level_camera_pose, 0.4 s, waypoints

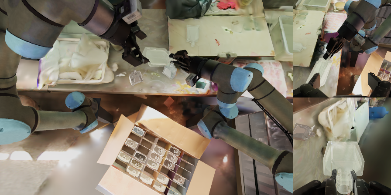R 124 584 378, -65 46 60, -44 -88 19, 28. L -5 401 291, 56 82 11, 12 6 -99, 88. Camera 1063, 0 96 30, 100 0 0
R531646345435546560456412519028 L499600323556582511512506401088

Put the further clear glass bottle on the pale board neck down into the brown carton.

R530642339414504550494400499000
